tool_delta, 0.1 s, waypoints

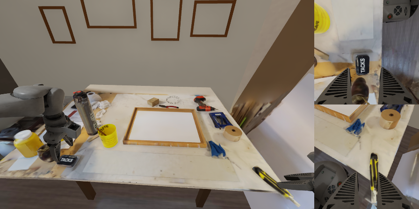R 546 566 277, -22 88 42, 89 1 45, 54. L -468 547 410, -22 97 1, -10 -1 -100, 85. Base. Camera 661, 0 54 84, 100 0 0

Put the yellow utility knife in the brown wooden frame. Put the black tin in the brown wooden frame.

R500500501500501501499 L500499500499500500500 B517496502
